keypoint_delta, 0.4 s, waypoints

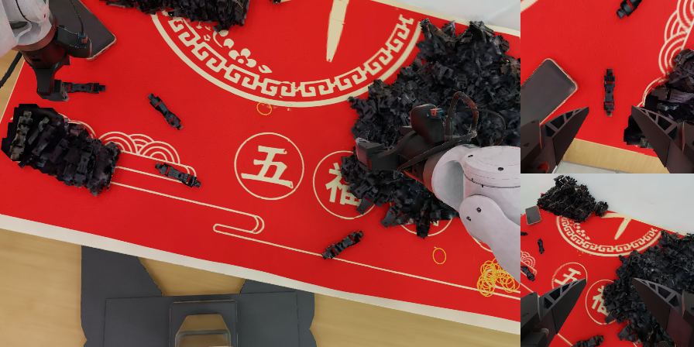R 295 662 235, -17 81 56, 96 1 29, 80. L -282 805 386, 2 100 0, 5 0 -100, 80. Camera 851, 12 96 25, 99 -12 0

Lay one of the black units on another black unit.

L491498500497499501498499501
